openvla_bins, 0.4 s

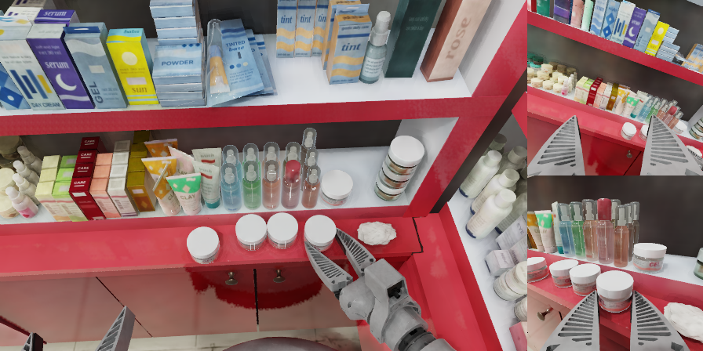R 117 130 802, -46 -51 73, 87 -40 27, 56. L -221 187 494, -3 -58 81, 93 -30 -18, 119. Camera 709, 0 -57 -82

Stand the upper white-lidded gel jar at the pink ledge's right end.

128 130 130 128 128 128 107 128 128 128 128 128 128 252
